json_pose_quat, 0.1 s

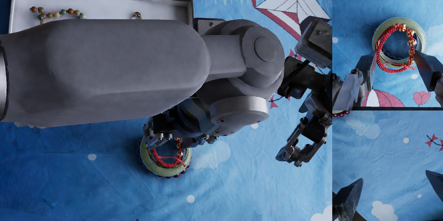R 400 -183 112, 1 0 -100, 84 -54 1, 87. L 401 -8 59, 3 3 -100, 2 -100 -3, 48. Camera 154 189 863, 34 -23 -91, -7 -97 21
{"right": {"position": [0.400, -0.183, 0.112], "rotation": [0.004, 0.878, 0.478, 0.004], "gripper": 0.087}, "left": {"position": [0.401, -0.008, 0.059], "rotation": [0.013, -1.000, -0.009, -0.015], "gripper": 0.048}}

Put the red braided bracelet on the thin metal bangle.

{"right": {"gripper": 0.088}, "left": {"position": [0.401, -0.015, 0.058], "rotation": [0.011, -1.000, -0.006, -0.025], "gripper": 0.038}}
